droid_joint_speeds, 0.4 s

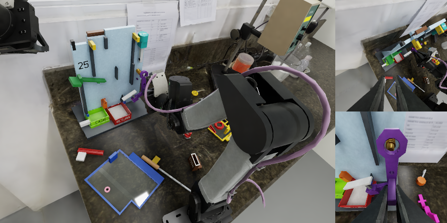R joints -5 93 29 41 -15 -7, 413 -222 121, 90 18 -39, 20 -98 1, 12. L joints -19 98 113 -68 15 -9, 384 57 341, 46 -43 -78, -32 -90 30, 17. Camera -34 6 597, 54 -41 -74, -41 -89 20

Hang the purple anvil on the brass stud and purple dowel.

[0.00, 0.01, 0.00, 0.01, 0.00, 0.00, 1.00, 0.00, 0.00, 0.00, 0.00, 0.00, 0.00, 0.82]
